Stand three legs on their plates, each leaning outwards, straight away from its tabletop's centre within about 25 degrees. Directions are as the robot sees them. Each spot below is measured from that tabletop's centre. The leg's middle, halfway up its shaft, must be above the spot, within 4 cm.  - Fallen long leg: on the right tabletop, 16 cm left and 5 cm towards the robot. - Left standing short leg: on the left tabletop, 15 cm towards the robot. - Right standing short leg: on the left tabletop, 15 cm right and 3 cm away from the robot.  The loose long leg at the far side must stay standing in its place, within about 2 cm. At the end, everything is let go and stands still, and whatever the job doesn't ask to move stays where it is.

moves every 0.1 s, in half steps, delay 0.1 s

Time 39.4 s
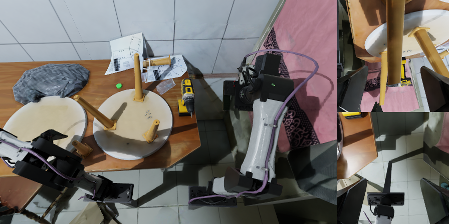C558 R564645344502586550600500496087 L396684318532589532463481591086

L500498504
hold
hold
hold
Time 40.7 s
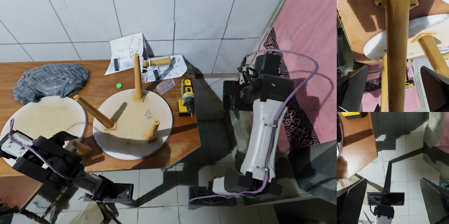C558 R564645344502586550600500496087 L401697322535588532465481592086

L504516516501496506500
L504516514500494504500
L501510512500494504500
L501508510500494504500
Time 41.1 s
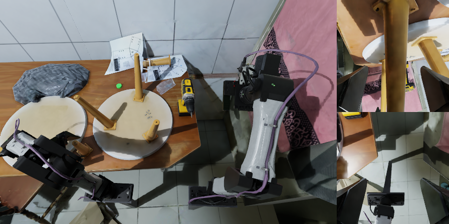C558 R564645344502586550600500496087 L401700323534588532465480591086

L503508510
L503506510
L501502508
L501498506
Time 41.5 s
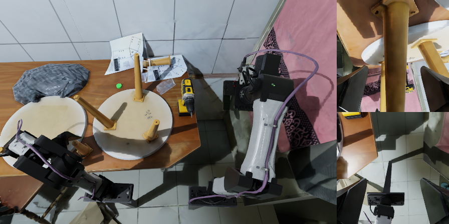C558 R564645344502586550600500496087 L401701323534588532465480591086

L501498506
L503496506
L503496506
L502496504
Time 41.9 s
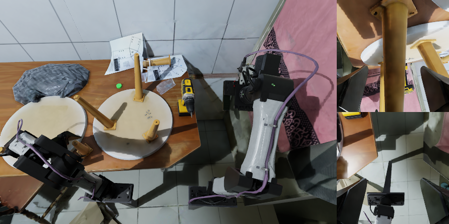C558 R564645344502586550600500496087 L402701324534588532464480591086

L500496502
hold
hold
hold
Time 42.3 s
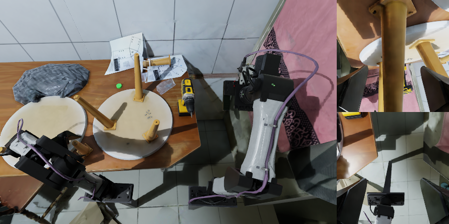C558 R564645344502586550600500496087 L402701324532589533463480591086

hold
L500500500500502500460
L500500500500502500460
L500500500500502500460
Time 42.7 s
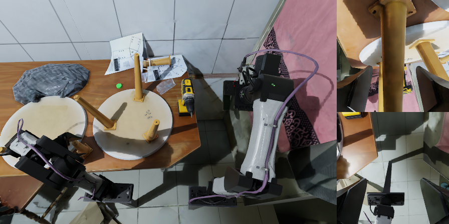C558 R564645344502586550600500496087 L402701324532589533463480591048

L500500498500502500460
L500500498500502500460
L500500498500500500469
L500500500500500500469
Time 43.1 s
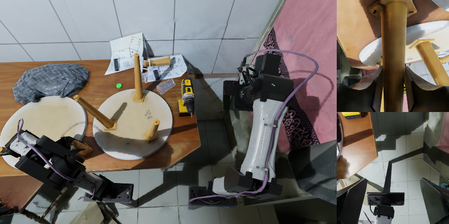C558 R564645344502586550600500496087 L402701324532589533463480591032

L500500500500500500469
L500486500
L500472500
L500450500
L500430500
L502430498
L509442495
